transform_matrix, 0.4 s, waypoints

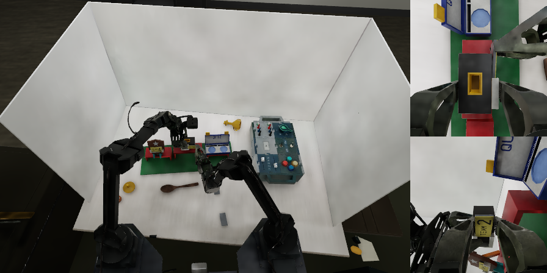R 426 -10 112, 97 23 1, 1 -1 -100, 28. L 456 47 125, 0 -35 -94, -100 -1 1, 51. Camera -167 -8 1059, 57 -4 -82, -6 -100 1
right matrix: 0.227 0.007 0.974 0.426 -0.974 -0.009 0.227 -0.010 0.011 -1.000 0.005 0.112; gripper: 0.028
left matrix: 0.010 -1.000 -0.002 0.456 -0.937 -0.009 -0.350 0.047 0.350 0.006 -0.937 0.125; gripper: 0.051

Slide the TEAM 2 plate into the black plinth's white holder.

right matrix: 0.231 0.007 0.973 0.425 -0.973 -0.009 0.231 0.006 0.010 -1.000 0.005 0.111; gripper: 0.000
left matrix: 0.010 -1.000 -0.002 0.456 -0.937 -0.009 -0.350 0.047 0.350 0.005 -0.937 0.125; gripper: 0.009
